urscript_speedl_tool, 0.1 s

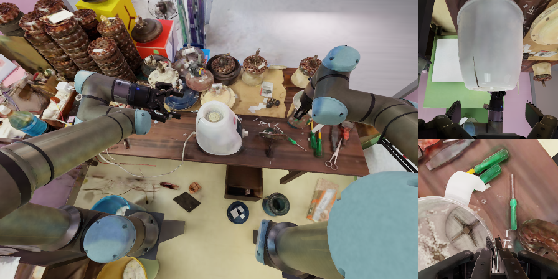R 351 640 400, 8 99 8, -68 11 -72, 6. L -120 510 373, 94 35 -5, 6 0 100, 88. Camera 773, -4 91 42, 100 4 0

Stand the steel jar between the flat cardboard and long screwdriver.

speedl(in_tool([0.001, 0.001, 0.003, 0.00, 0.00, 0.00]), a=5) # right
rq_move(159) # right
speedl(in_tool([0.000, 0.000, 0.000, 0.00, 0.00, 0.00]), a=5) # left
rq_move(0) # left
